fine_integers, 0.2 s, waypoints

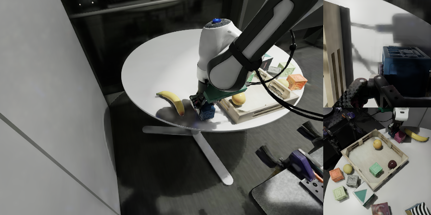R 512 203 32, -2 -1 -100, 12 99 -2, 52. Camera 147 533 547, 65 -25 -72, -42 -90 -7
51174,20259,3195,-1885,-31185,241,5206

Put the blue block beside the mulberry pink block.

51700,20225,3129,-1891,-31256,-60,1204
